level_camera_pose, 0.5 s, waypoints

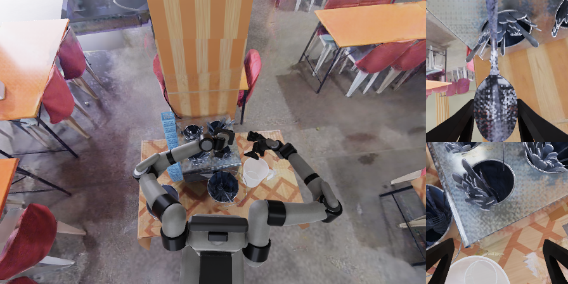R 205 1064 577, -68 70 22, 26 -5 96, 89. L 68 986 626, 2 65 76, -98 -15 15, 41. Camera 1398, 1 87 50, 100 -2 0
R551766394432570522526495596089 L517747406502565576402485515041

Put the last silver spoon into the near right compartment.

R551766394432570522526495596090 L516764406488566575401486497035
